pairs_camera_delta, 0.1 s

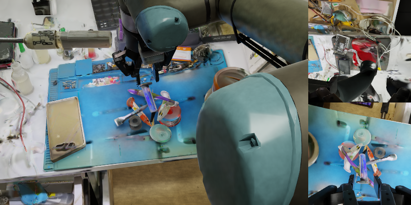R -17 -60 953, 4 59 80, -96 25 -14, 38. L -552 20 546, -2 14 99, -99 13 -4, 87. Camera 845, -4 -59 -80

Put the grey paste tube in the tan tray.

R: position x=+0 y=+8 z=+13 rotation rx=-0.1 ry=+0.0 rz=+0.0 grip=-7
